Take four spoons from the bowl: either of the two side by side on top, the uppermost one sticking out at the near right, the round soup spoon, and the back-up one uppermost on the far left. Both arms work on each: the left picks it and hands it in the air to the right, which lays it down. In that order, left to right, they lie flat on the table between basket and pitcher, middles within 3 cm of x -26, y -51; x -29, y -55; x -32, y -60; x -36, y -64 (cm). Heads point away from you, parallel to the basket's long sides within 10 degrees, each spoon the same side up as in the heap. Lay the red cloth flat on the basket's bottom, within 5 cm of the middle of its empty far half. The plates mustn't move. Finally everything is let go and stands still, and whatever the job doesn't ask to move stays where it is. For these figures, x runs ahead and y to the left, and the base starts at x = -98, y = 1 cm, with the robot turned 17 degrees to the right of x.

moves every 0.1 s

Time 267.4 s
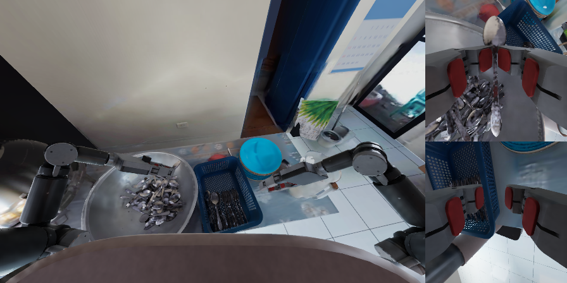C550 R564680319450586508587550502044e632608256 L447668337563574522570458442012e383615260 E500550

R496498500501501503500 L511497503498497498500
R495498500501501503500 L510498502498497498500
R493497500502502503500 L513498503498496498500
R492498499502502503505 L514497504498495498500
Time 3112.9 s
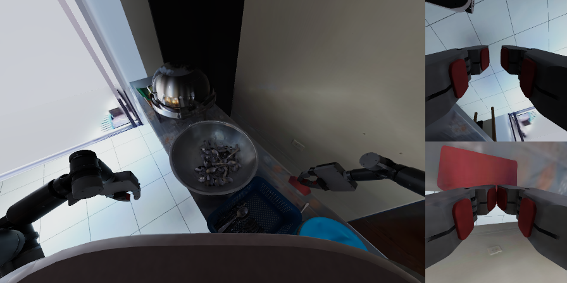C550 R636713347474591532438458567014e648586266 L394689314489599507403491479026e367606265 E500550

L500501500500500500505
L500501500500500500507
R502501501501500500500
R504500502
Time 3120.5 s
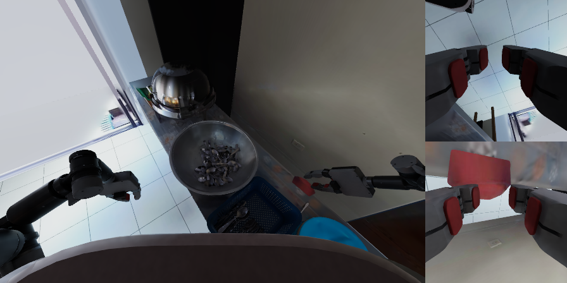C550 R645706343469586541445448565060e654584257 L394689314489599507403491479027e367606265 E500550

hold
L500500500500500500507
hold
hold
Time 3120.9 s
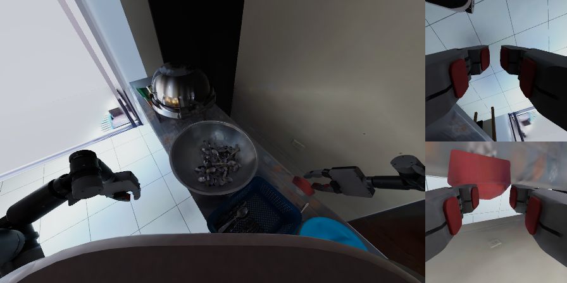C550 R645706343469586541445448565062e654584257 L394689314489599507403491479026e367606265 E500550

L500501500500500500505
L500501500500500500506
hold
hold
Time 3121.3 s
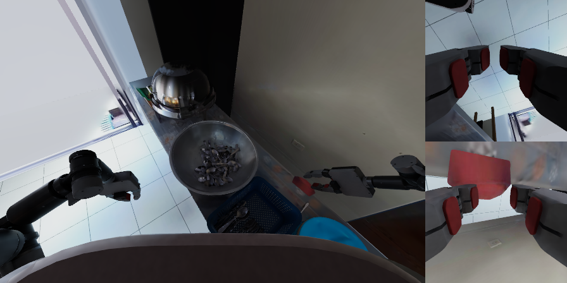C550 R645706343469586541445448565062e654584257 L394689314489599507403491479024e367606265 E500550

L500501500500500500509
hold
R504501495502501502500
R508502491504501504500 L500500499500500500508
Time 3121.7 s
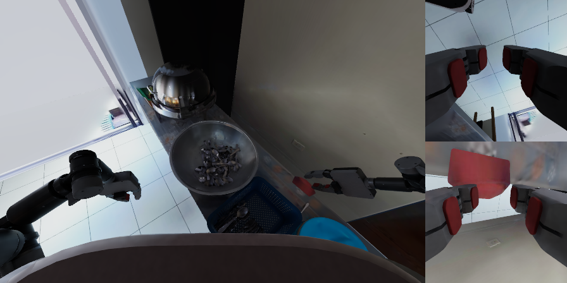C550 R646706342467584543445446564062e653585256 L394689314489599507403491479033e367606265 E500550

R510503489504502505500
R505502494503502504500
R506501495503502503500 L500501500500500500507
R509501492504502504500
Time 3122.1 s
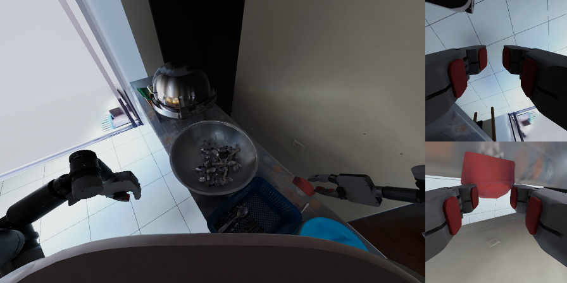C550 R649706338463580548450440562061e651589257 L394689314489599506403491480029e367607266 E500550

R509501492505502505500
R508503495503501503500 L500502501501500500505
R508504493503502503500 L500500501501500500505
R508501493505502504500 L499496499
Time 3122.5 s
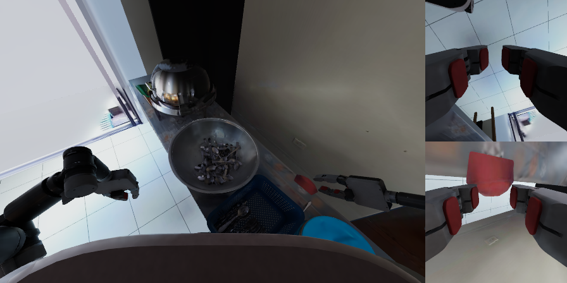C551 R648703333460575553454434559062e649591252 L391688309489599507403491479029e365609262 E500550

R511504490505502504500 L500497501
R509504493503501503500 L500496501500500500508
R508504493503501503500 L499495500
R509504492504501503500e501515494 L499493500e501508510
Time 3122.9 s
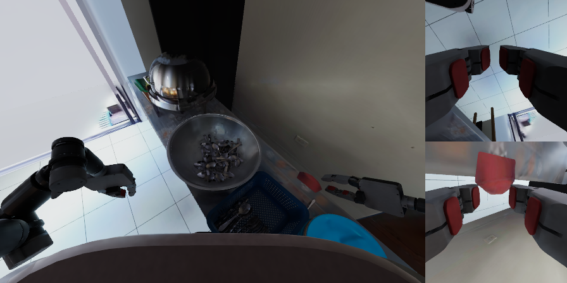C550 R658695328457569558459428556060e657590248 L397680309490599506403491479028e371608267 E500550

R510505490504501504500e500517493 L500492500500500500507e502507511
R507503494502501503500e500517493 L498491500e505509511
R505505499503501502500e500517494 L498491500e506509510
R505509496503501502500 L499491500500501500507e507508511
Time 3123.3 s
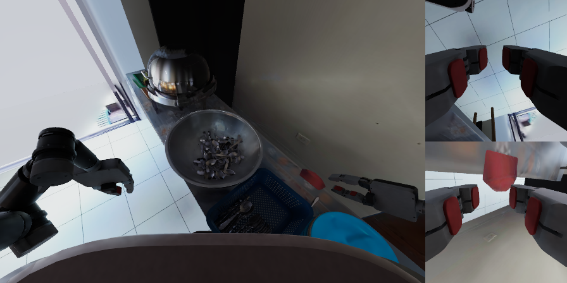C551 R655684332457566562463424554060e652585251 L392668318490599507403491479032e367601279 E500550

R503507496503500503500 L500490499500500500505
R503509499502499502500 L500493501
R502510499501499502500 L499493500
R501510500 L499493501500501500507
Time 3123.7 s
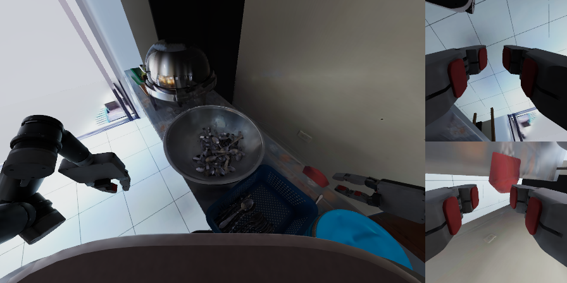C551 R660681327455563563464422552062e658586247 L397661313490599506403491479031e374600280 E500550

R501508500502500501500 L499492501
R501506500 L499490499
R502508500 L499493501501500500508
R501505499501500501500 L499493499
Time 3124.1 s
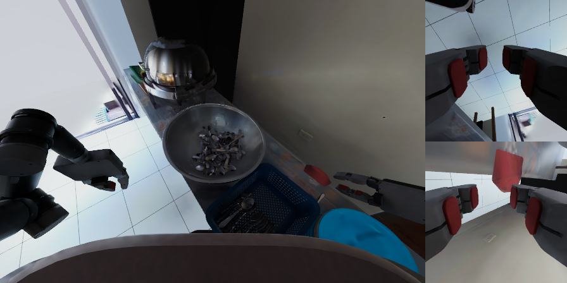C550 R660676331454561564465421550062e659583250 L396654313490599506403491478029e375595281 E500550

R500504499e500510498 L499494499e504501509
R501506500 L501497501500501500506
R500505499501500501500 L499496500500500501505
R500503500e501508499 L499496500e505503507
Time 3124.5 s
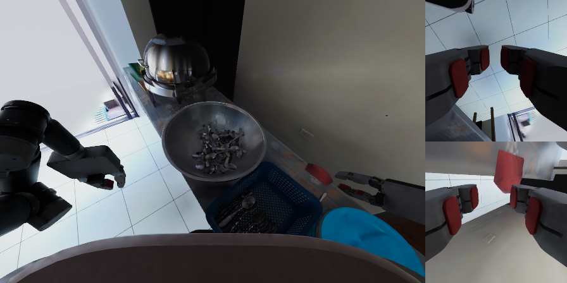C550 R662672330453560565465420549062e661581249 L398648312489599506403491478026e379591283 E500550

R501505500 L501498501500500500505
R501503499 L499496499500500500507
R500503499 L499496500
R500503500501499501500e501508499 L500498500e504503507
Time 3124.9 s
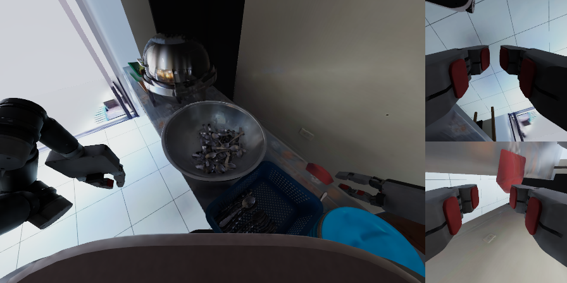C550 R662672330453559565466419548059e661581248 L398646312490599507403491478029e379590284 E500550

R500504500e501509499 L500499500500500500508e504503506
R501506500
R501503500 L499498499
R501503500e501508499 L499497499500500500506e504502507
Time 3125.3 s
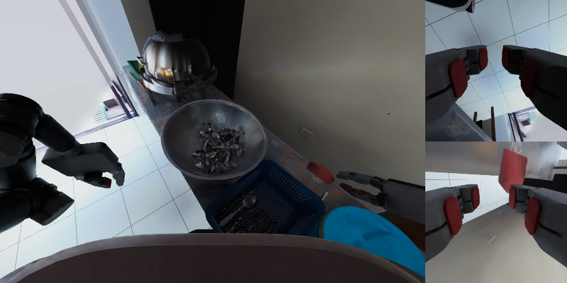C551 R661672328454559566467419548059e659582246 L397645314490599507403491479032e378590287 E500550

R500503500501500502500e501508499 L500498500500500500505e504502507
R501505500
R501503499 L500498500500500500506
R500502499 L500497500500500500505
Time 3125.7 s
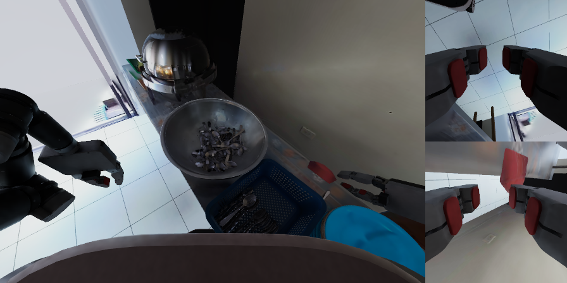C550 R661669329453558567467418548058e659580247 L396641313490599507403492478033e378587287 E500550

L500497500e504501505
L500499500500500500505e504502505
L501500500500500500506
hold
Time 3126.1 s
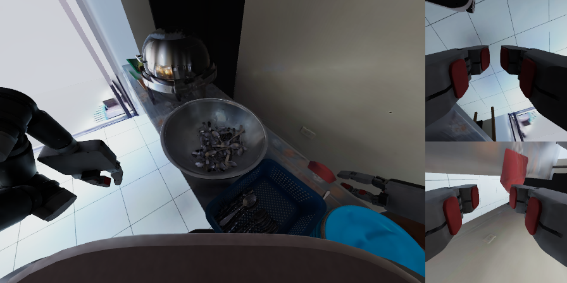C550 R661669329453558567467418548060e659580247 L397641313490599507403492478025e379587287 E500550

L499500500500500500505
L500500500500500500506
hold
hold
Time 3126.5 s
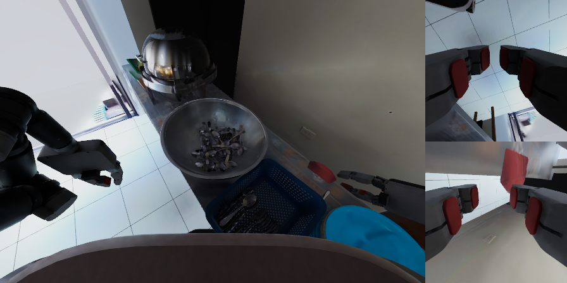C550 R661669329453558567467418548062e659580247 L397640313490599507403492478029e380587287 E500550

L500501500500500500509
hold
hold
L500501500500500500508
